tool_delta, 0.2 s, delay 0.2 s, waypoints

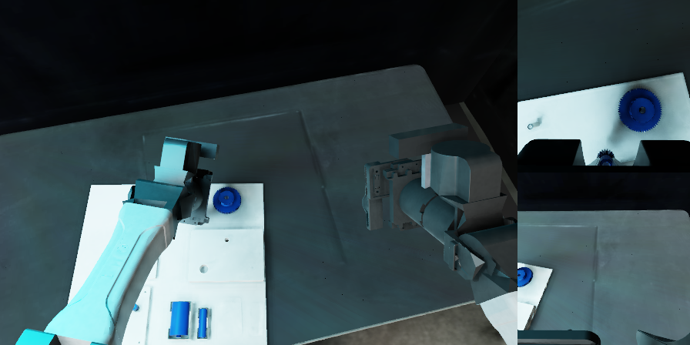R 215 576 242, -16 69 71, 98 1 21, 73. L -121 736 278, 8 89 45, 99 0 -17, 12. Camera 794, 1 89 45, 100 -1 0

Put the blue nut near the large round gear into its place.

R500500500500500500500 L532452480505508490488
